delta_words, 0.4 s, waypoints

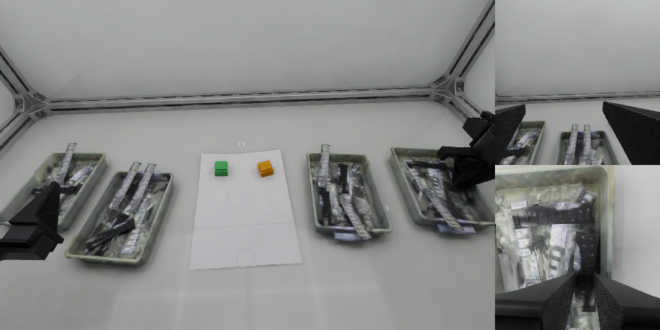R 452 417 329, 0 100 1, 99 0 -14, 21. L -310 251 198, 3 0 100, 100 -1 -3, 88. Camera 456, -2 73 68, 100 3 0

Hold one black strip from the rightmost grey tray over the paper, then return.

R left 1 down 9 near 3 tipnear 1 open 15 L right 0 tipaway 0
